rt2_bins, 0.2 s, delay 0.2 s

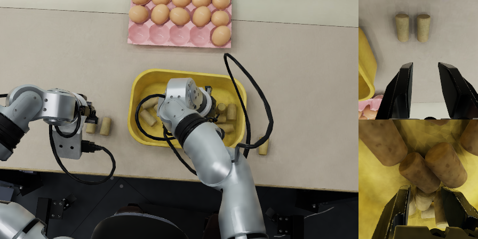R 325 -66 16, 0 -38 -93, 100 2 -1, 33. L 282 192 91, 21 0 -98, 0 100 0, 27. Camera 85 -27 904, 25 3 -97, 13 -99 0

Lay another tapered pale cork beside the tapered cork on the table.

0 128 128 129 128 128 128 215 128 128 128 128 128 128 169
